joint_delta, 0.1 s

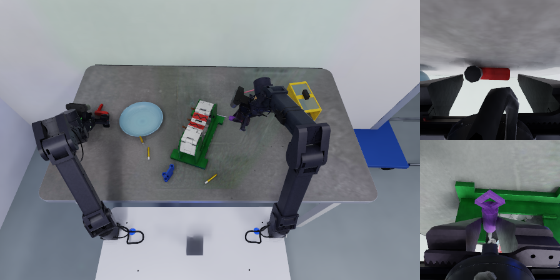R joints 8 110 89 -49 -26 -60, 420 -163 139, 22 54 -82, -95 31 -5, 19. L joints 26 129 68 29 31 15, 524 464 23, 87 -13 -48, 13 99 -3, 82. Camera -166 -34 928, 52 -2 -85, -1 -100 2

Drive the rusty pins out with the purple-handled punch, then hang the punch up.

R493514547447539388487 L500500500500500500501
